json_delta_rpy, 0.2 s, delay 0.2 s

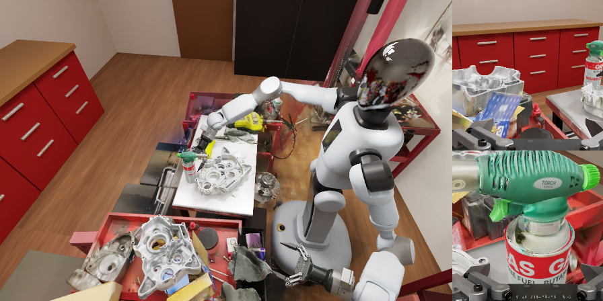R 735 24 107, 37 78 -50, 90 -44 -1, 99. L 299 462 257, 89 -36 -27, -37 -93 -1, 102. Camera 435 730 1100, 9 -65 -75, -99 -14 0

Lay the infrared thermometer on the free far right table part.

{"right": {"position": {"x": 0.0, "y": 0.3, "z": -0.3}, "grip": 1.00}}
